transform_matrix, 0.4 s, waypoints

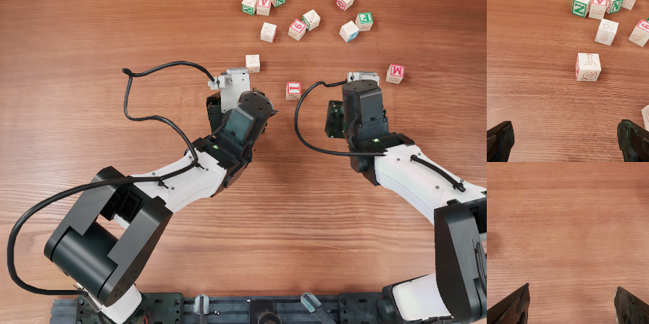R 398 -187 66, 68 -7 -73, -9 -100 2, 56. L 416 42 95, 85 -1 -53, 3 -100 8, 65. Camera 28 30 877, 30 0 -95, 0 -100 0
right matrix: 0.728 -0.089 0.679 0.398 -0.054 -0.996 -0.072 -0.187 0.683 0.015 -0.730 0.066; gripper: 0.056
left matrix: 0.529 0.030 0.848 0.416 0.080 -0.997 -0.014 0.042 0.845 0.076 -0.530 0.095; gripper: 0.065

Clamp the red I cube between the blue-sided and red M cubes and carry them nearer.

right matrix: 0.633 -0.180 0.753 0.414 -0.109 -0.984 -0.143 -0.262 0.766 0.008 -0.642 0.082
left matrix: 0.597 0.054 0.801 0.463 0.033 -0.999 0.043 0.009 0.802 0.001 -0.598 0.065; gripper: 0.059
